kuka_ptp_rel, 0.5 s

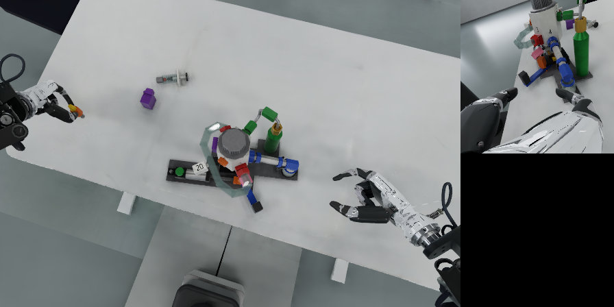R joints 65 -45 -23 69 -21 13 27, 407 -170 129, -19 92 -33, 95 9 -28, 49, tips -1 94 197, -1 171 206, -11 117 143, -31 122 144, -48 129 144. L joints -60 62 1 -87 43 10 43, 387 443 76, 20 -36 -91, 66 74 -15, 17, tips 26 107 197, 28 156 205, 31 119 145, 50 121 142, 66 128 140. Camera 241 -21 760, 25 12 -96, 36 -93 -2

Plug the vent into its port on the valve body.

R: GRIP(54.2)
L: PTP_REL {A1 -4.55, A2 11.66, A3 0.96, A4 -1.88, A5 -39.39, A6 -19.80, A7 -1.71}
L: GRIP(0.0)
